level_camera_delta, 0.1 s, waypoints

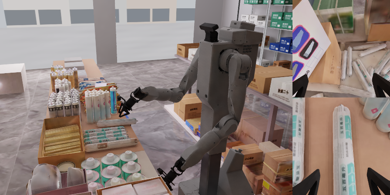R -192 781 1789, -68 73 -10, -15 0 99, 67. L 88 1172 1438, -69 63 -36, -33 17 93, 89. Base. Camera 874, 0 34 94, 100 0 0

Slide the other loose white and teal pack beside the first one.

R498524508499499500502 L500500500500500500500 B500499500
